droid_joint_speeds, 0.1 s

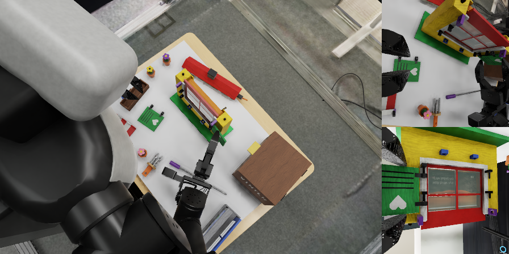R joints -4 -37 72 -75 48 20 -54, 336 -110 136, 86 51 0, 1 -1 100, 83. L joints 45 62 -7 -133 13 25 -22, 199 169 173, 24 -59 -77, -93 -37 0, 22. Camera 117 -236 1142, 15 19 -97, 78 -62 0

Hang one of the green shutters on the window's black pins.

[-0.01, 0.02, 0.00, 0.06, 0.00, -0.03, -0.04, 0.55, 0.00, 0.00, 0.00, 0.00, 0.00, 0.00, 0.00, 0.77]
